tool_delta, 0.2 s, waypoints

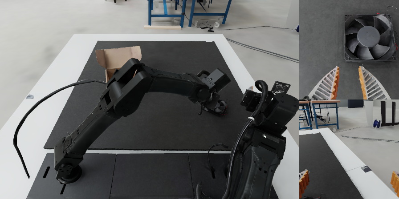R 407 402 414, 47 10 88, 88 0 -47, 90. L 254 539 513, 39 75 54, 82 -2 -57, 21. Camera 635, -1 72 70, 100 1 0

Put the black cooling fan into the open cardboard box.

R500500500500500500500 L496504511504496500499
